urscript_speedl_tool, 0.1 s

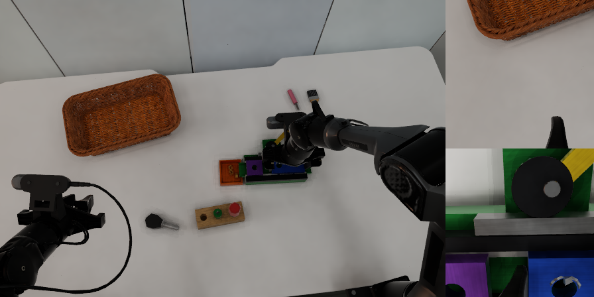R 165 806 289, 0 100 -1, 100 0 6, 84. L -276 640 154, 4 79 61, 100 -1 -4, 28. Camera 846, 0 92 38, 100 0 0

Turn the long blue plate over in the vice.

speedl(in_tool([-0.013, 0.003, 0.013, 0.00, 0.00, 0.00]), a=5) # right
rq_move(2) # right
speedl(in_tool([0.000, 0.000, 0.000, 0.00, 0.00, 0.00]), a=5) # left
rq_move(180) # left
